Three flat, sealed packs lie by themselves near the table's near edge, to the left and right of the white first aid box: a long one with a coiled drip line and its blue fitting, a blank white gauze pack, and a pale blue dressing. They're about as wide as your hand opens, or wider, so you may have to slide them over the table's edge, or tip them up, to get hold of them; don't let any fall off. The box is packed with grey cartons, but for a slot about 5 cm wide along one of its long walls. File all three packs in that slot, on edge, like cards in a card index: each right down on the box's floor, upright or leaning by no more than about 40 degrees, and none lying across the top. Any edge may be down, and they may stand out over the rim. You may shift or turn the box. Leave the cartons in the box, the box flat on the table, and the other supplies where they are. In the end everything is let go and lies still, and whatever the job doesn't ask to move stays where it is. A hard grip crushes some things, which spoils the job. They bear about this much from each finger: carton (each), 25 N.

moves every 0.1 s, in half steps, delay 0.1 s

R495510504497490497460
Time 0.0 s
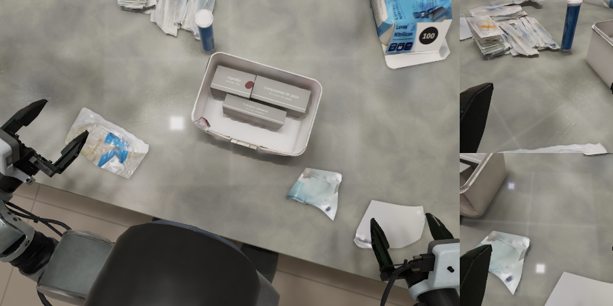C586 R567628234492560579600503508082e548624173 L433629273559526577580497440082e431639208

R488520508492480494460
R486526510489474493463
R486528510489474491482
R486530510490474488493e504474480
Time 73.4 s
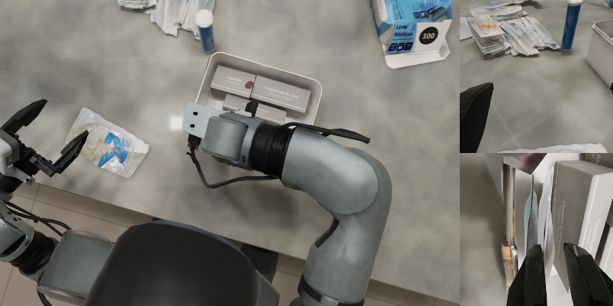C586 R505650274510597523527475593014e529582248 L433629273558526577580497440082e431639208

R500448492
R497444482
R497462484
R498484488
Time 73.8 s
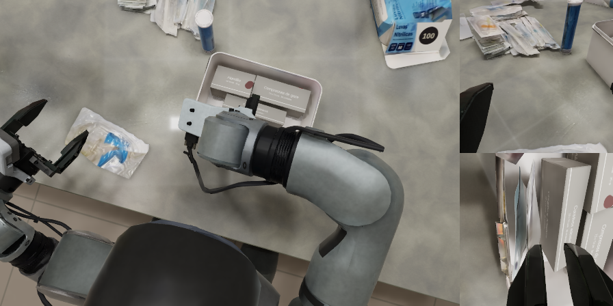C586 R505642274510596525526473593014e529577246 L433629273558526577580497440082e431639208

R500498494
R501498496
hold
hold
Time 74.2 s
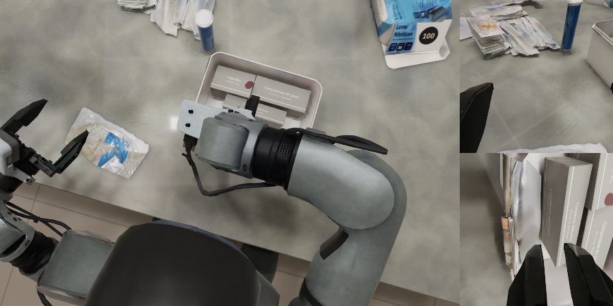C586 R504641273510597524526474593014e530576246 L433629273558526577580497440082e431639208

hold
hold
hold
hold
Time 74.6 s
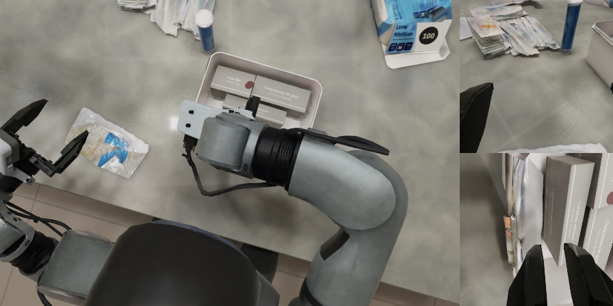C586 R505641273510597523527475593014e530576246 L433629273558526577580497440082e431639208

R509492503502502499517 L499506498497506503460
R520486504501504498517 L501510496494512508460
R528482502503504497509 L501516496491518511462
R525484501 L501516496491518511481e468470482
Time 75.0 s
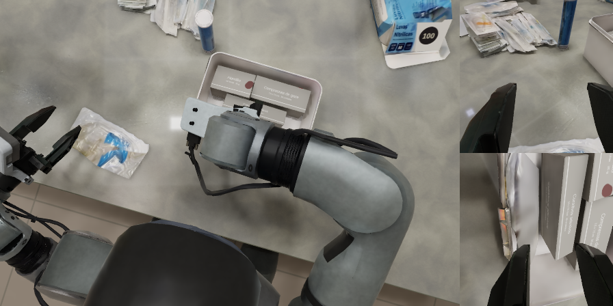C586 R507639273511597524529474592030e531575245 L433630273561530573577497437043e430637207

R526484503503502495500 L499516496491516511492e467466481
R526484505503502495500 L503514497493516511500
R529482508505502494500e508476485 L504512499495516510500
R531482507505504494500e508474483 L501514498495516510500
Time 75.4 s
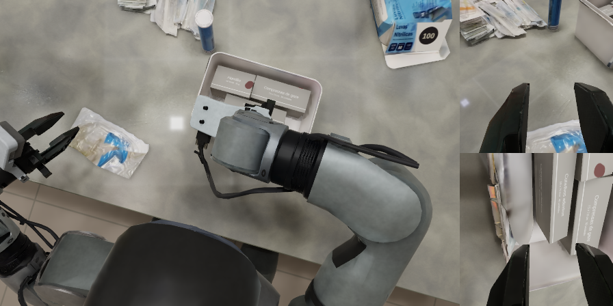C586 R511636273513596524530473591030e534572243 L433633272565539565571499429031e424632205

R529484506503502495500 L499516496493516512500e472464490
R530488502501504496500 L499516496492514515500e469460488
R531486505505502494500 L503514497494516514500
R529486506504502493500 L502510501497514511500
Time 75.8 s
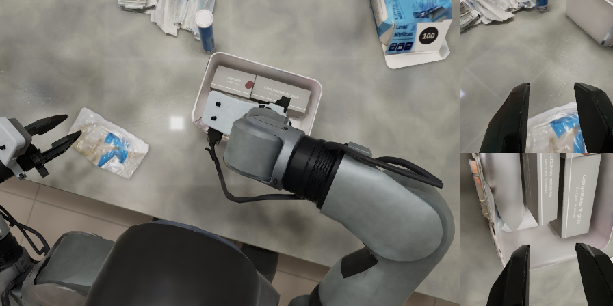C586 R516633273515595526532471590030e536569240 L433636271567548556563501423031e420627204

R531484507504504493500 L499514498496512516500
R531482507504504493500 L497516497495510518500e480466496
R533482507503504495500 L497516497495512518500e477462494
R531484507502502493500e503480482 L502512499496512516500
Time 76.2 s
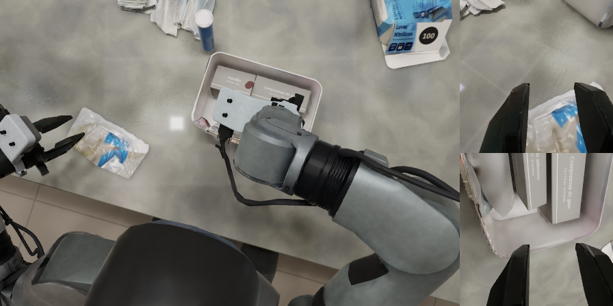C586 R520629274518595527533468589030e538567238 L434639271566557549557505418031e417624205

R534484509504502493500e503478480 L501512502500510515500
R531486507505502494500 L500514500499510519500
R535488504503504495500 L498514499500510521500
R531486507503504495500 L499512498500510521500e486472502
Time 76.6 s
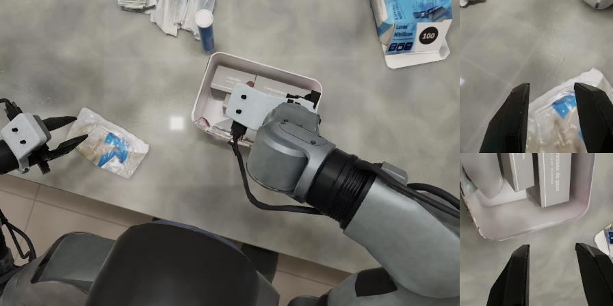C586 R526626274522594528534466587030e539563235 L434641271564564543550508414031e415620205

R531484507502504493500 L498514499500510521500e487472500
R534482509504504493500 L502512499502510522500
R534482509504504493500 L503510503504510520500
R531484507504504493500 L500512500504508522500
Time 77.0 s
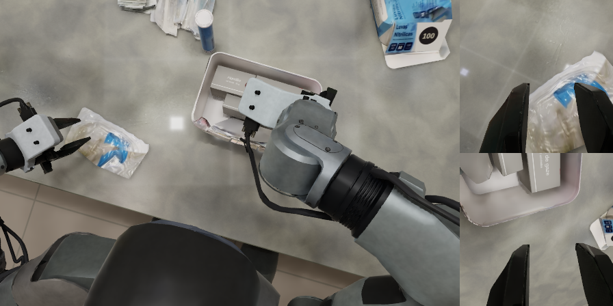C586 R531623275524593529536464586030e541562233 L435644270558571539544513411031e413616205

R531484507504502493500 L498512501504508522500
R533482507504502493500 L498512499506508521500
R534482509504504493500 L498512501506508521500
R534484509502504493500 L498512501506508521500
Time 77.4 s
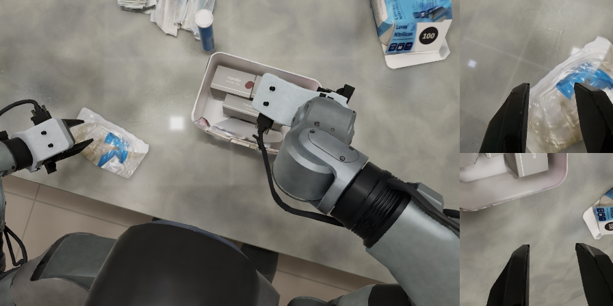C586 R535620276527591530537461584030e542561230 L435646270551577538537520409031e413615205

R534484509503504495500 L498512501508508521500
R534480511505504494500 L498512501511508522500
R534480509504504493500 L500512500511510522500
R534482509504504493500 L499512498510508520500
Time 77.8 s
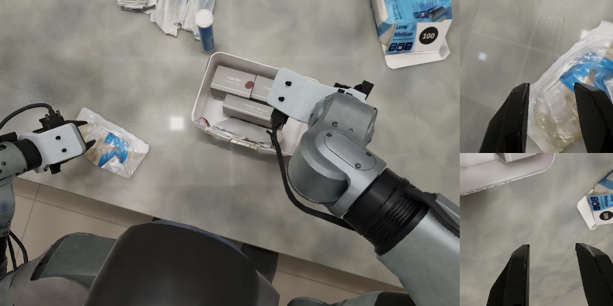C586 R540617276530591530538460583030e544560228 L435649269543581539530528409031e413614204

R536482508504504493500 L498510499512508519500
R536482508504504493500 L498510499514508519500
R536480508504504493500 L500510500514508519500
R534480509504504493500 L500510500513508517500
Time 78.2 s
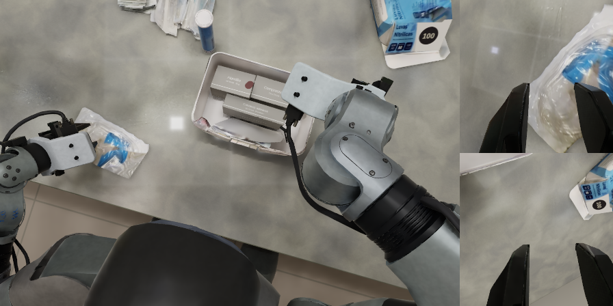C586 R545614277532589531539457581030e545559226 L435651269536583542522537410031e413614202

R534480509504504493500 L500510500513508517500
R536480508504504493500 L499510498515508516500
R536480508504504493500 L499510498515510516500
R536480508504504493500 L499508498515510514500
